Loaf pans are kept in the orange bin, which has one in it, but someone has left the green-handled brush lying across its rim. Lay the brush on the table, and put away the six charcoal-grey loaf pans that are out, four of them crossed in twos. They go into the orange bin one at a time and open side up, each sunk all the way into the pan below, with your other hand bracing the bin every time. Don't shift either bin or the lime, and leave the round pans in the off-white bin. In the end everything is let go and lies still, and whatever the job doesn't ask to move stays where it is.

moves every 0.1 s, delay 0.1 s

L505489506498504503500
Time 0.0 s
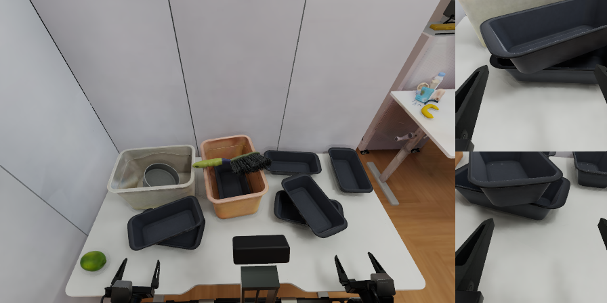C547 R592679302495506600600494506097 L431678298502506600600508498097

L511479512495507506500
L516472522492511509494
L515472530489511510494
L521478537487514510490
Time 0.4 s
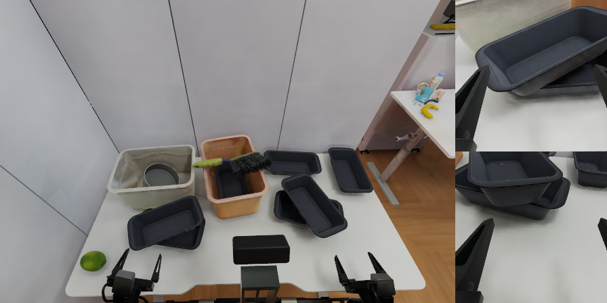C547 R592679302495506600600494506097 L436666304513510599597520486092

L523483541488515511493
L523491541489514510490
L519496540490510509492
L518501533491509508500
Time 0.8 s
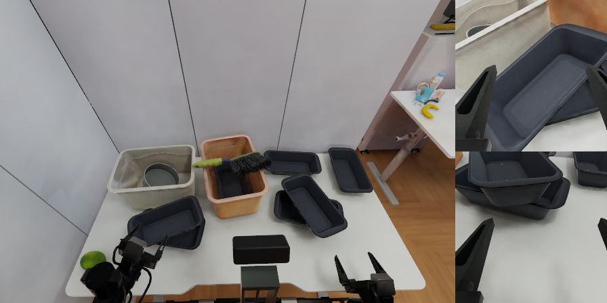C547 R592679302495506600600494506097 L443658317528522594588532466079

L520501532493510507493
L522500533494511507493
L521500532494510507500
L521502533494510507493
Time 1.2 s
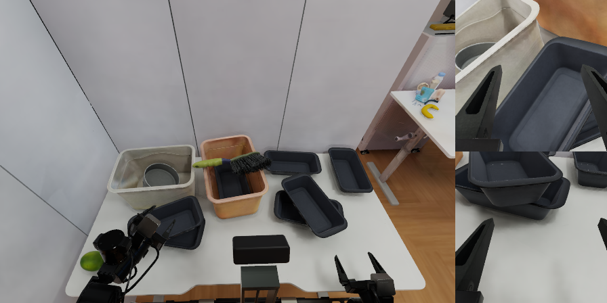C547 R592679302495506600600494506097 L450655328536529589579540454072

L523503534494511508493
L522504532493510508500
L523504532493510507493
L525504533494511508493
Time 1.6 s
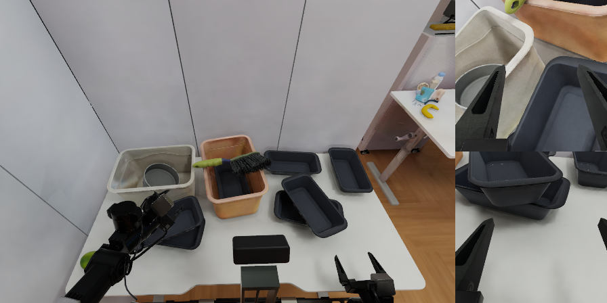C547 R592679302495506600600494506097 L457652340545537582567546442063

L523505532494510508500
L524505532494510507494
L525504533494511508495
L524505532494510507500
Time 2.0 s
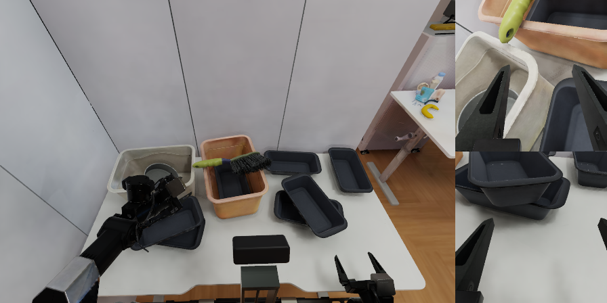C547 R592679302495506600600494506097 L464650351551545573552551432056

L525506532494510507500
L526507533494511509500
L525507532494510508500
L522508529494508506500
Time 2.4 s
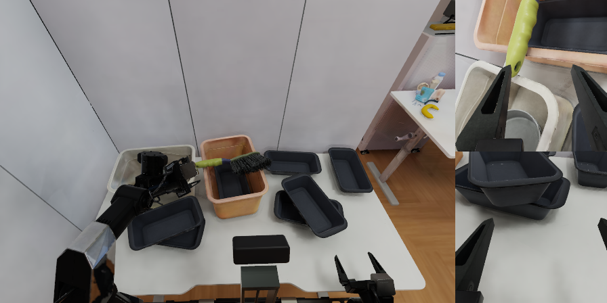C547 R592679302495506600600494506097 L472648363555555563535553423056

L519510524494507505500
L516509520495506504500
L514509516496504504500
L512508513497503503500
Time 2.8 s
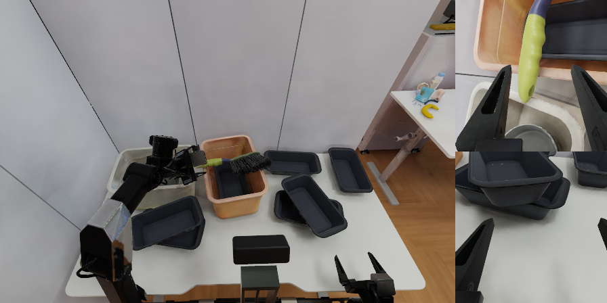C547 R592679302495506600600494506097 L476648369556560557528552419056

L511507510497503502500
L510506509497503502500
L509506509498503502500
L509506509498503502500
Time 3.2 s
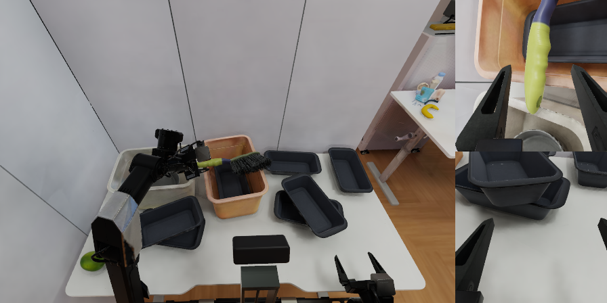C547 R592679302495506600600494506097 L478647372556562555523551417056

L509506508498503502500
L508506506498502501500
L506507504
L505506502
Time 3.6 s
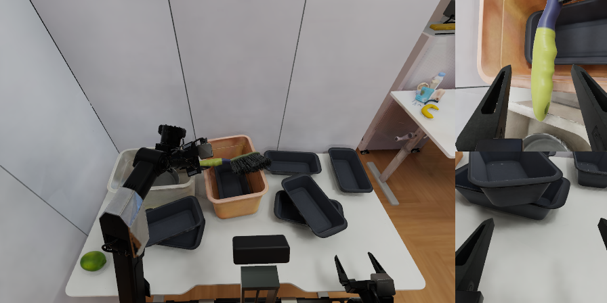C547 R592679302495506600600494506097 L479648374556564553521551416056

L504504500
L504504500
L504503500
L503502500
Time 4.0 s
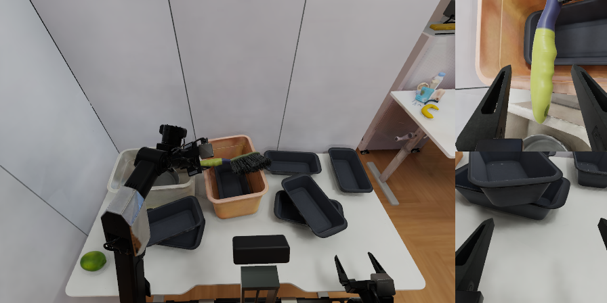C547 R592679302495506600600494506097 L480648374556564552521550416056

L502502500
hold
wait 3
L504504502
L508507505
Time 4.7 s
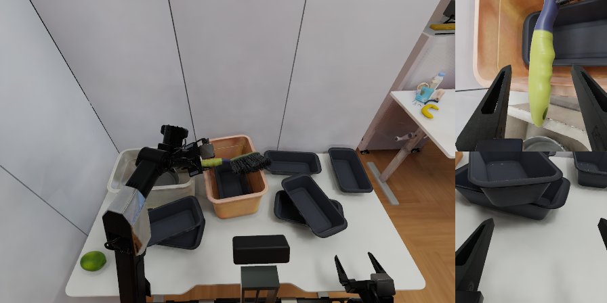C547 R592679302495506600600494506097 L481649374557564552520550416056

L514513509500500500494
L516517511500500501494
L511515508
L510514507
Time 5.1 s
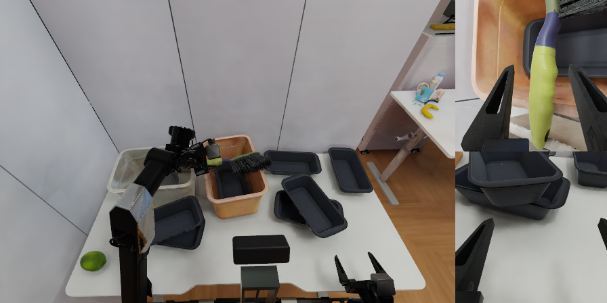C547 R592679302495506600600494506097 L486653377557564552520550416050

L509511508
L509511507
L507510506
L505507505
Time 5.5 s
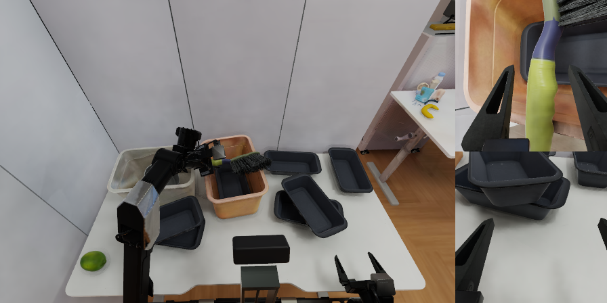C547 R592679302495506600600494506097 L489657380557564551520550416050

L505506504499500500495
L505506504500499500495
L505506505
L505505504
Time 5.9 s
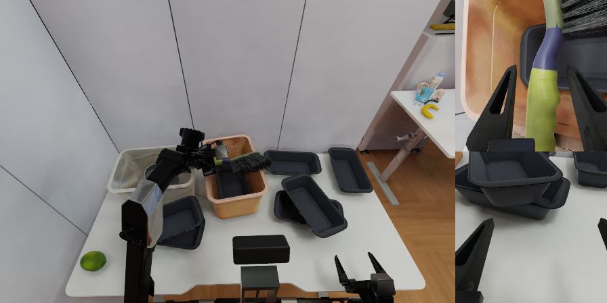C547 R592679302495506600600494506097 L492658382557564552520550416046

L502504502499500501460
L501502501500500500460
L500500501500500500469
L499499501500500500474
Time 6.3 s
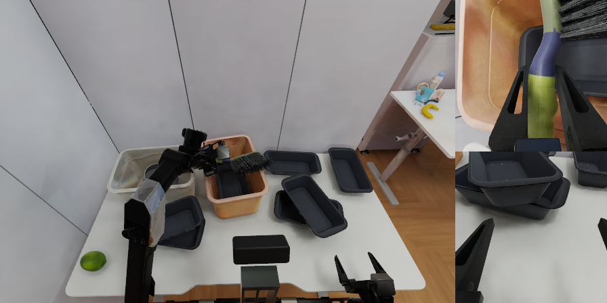C547 R592679302495506600600494506097 L492659382557564551520550416026

L499500501500500500474
L499500501501499500475
hold
hold
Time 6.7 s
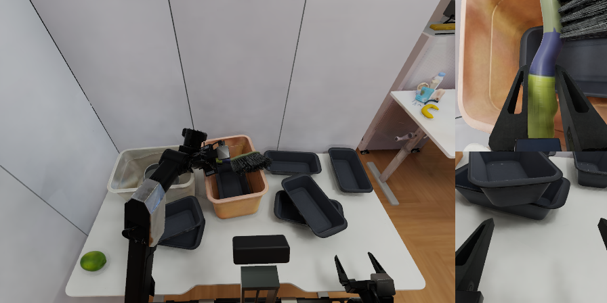C547 R592679302495506600600494506097 L492659382557564552520550416026

hold
hold
L504490488500501500490
L508482476500502501490
L511477466501504500490
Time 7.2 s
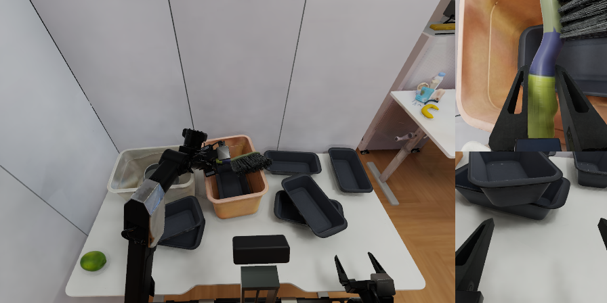C547 R592679302495506600600494506097 L493659379555566550519549415026

L512476464502504499490
L510476463502504499490
L507480475502503498490
L506485474503503498490
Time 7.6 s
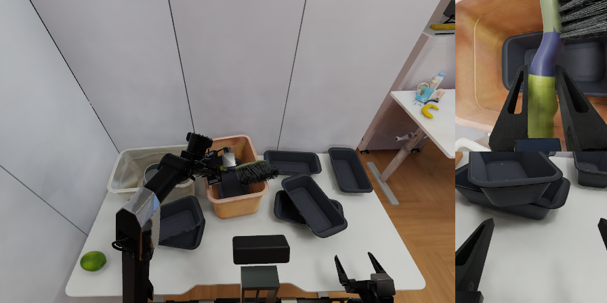C547 R592679302495506600600494506097 L498653366558567547515548414026

L508490469502503499490
L510490460501504499490
L508488473503503498490
L507489473503503498490
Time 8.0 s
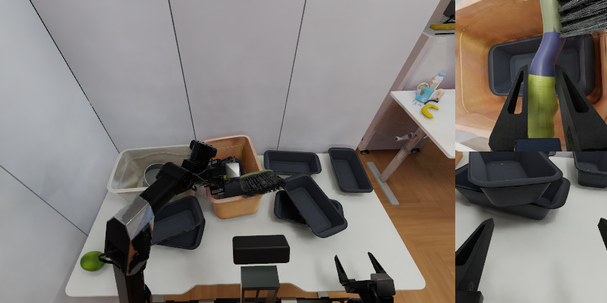C547 R592679302495506600600494506097 L501653355560567544511548413026

L508493468502503499490
L511496461502505499490
L508493473502504498490
L506496474502503498490
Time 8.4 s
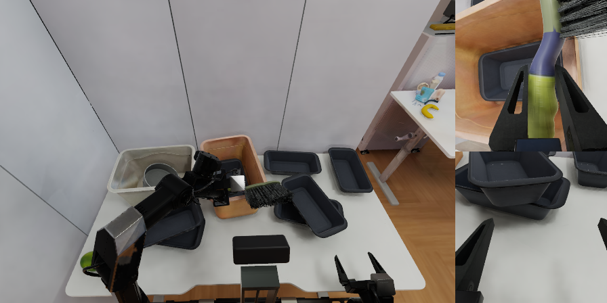C547 R592679302495506600600494506097 L505654344561567542508548412026

L508501470502503498490
L511505462501505499490
L507500474502504499490
L506507481502504498490
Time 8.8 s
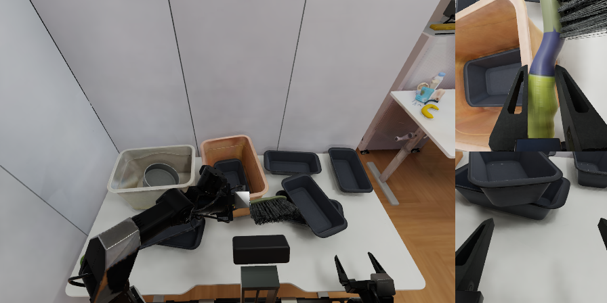C547 R592679302495506600600494506097 L508657333562567540504548412026

L507518482502505498490
L507528478500506499490
L504517486500504499490
L503518492501503499490
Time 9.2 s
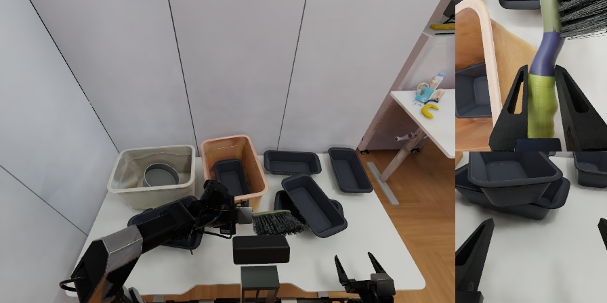C547 R592679302495506600600494506097 L510667328564567537500548412026

L505523495502504498490
L504534492500505499490
L502524494499503500490
L502526496499503501490
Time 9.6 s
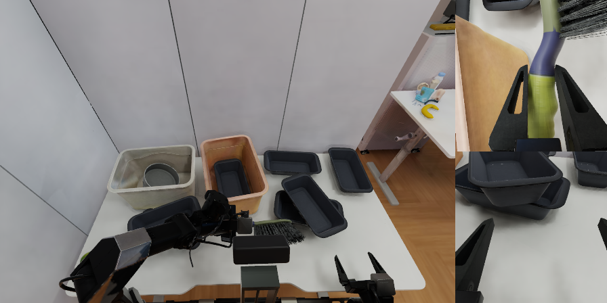C547 R592679302495506600600494506097 L511676326567566535497549413026

L504531497501504499490
L503537497500504500490
L500530497
L501526498
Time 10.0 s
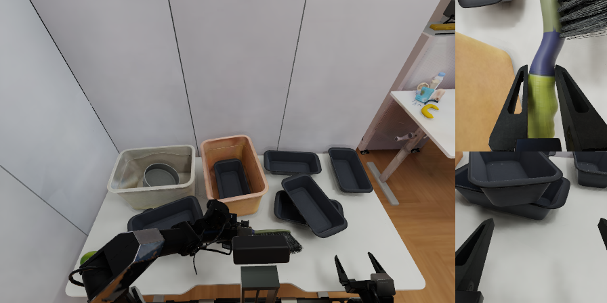C547 R592679302495506600600494506097 L512687324568566531493548413026

L503522499501502499490
L502523499
L500523498499502501490
L501518499
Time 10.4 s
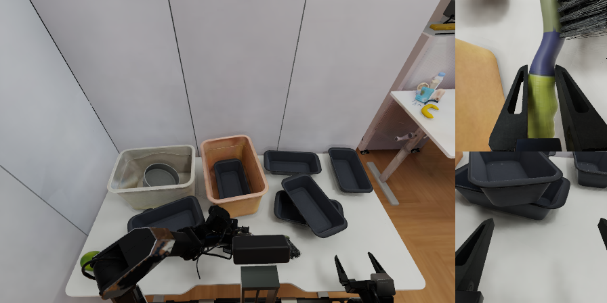C547 R592679302495506600600494506097 L513696324569565530491549413026

L501512501
L501509501
L501508501500501499490
L501508500
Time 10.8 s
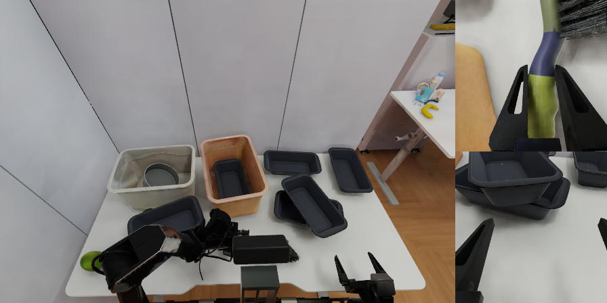C547 R592679302495506600600494506097 L513698324570565530491550414026

L500508500500501500490
L500509500
L501507501
L500504501501501500517
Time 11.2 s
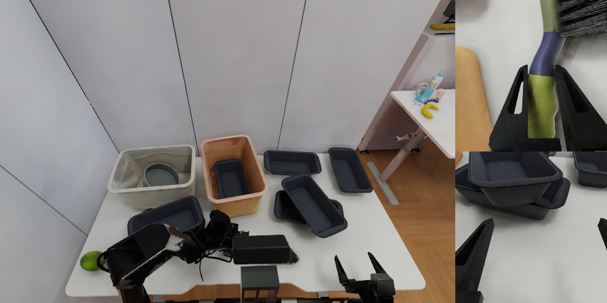C547 R592679302495506600600494506097 L513701324570565529491549414026

L500501501501501500517
L501500501500500499513
hold
hold
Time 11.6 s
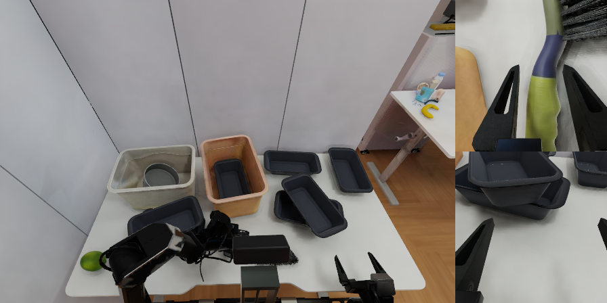C547 R592679302495506600600494506097 L514701324571564529490550414041

hold
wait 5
R497494505496498502500 L491489495499498500500
R495489510491497503500 L482477490497495499500
R496491508493497502500 L487477493499497498500
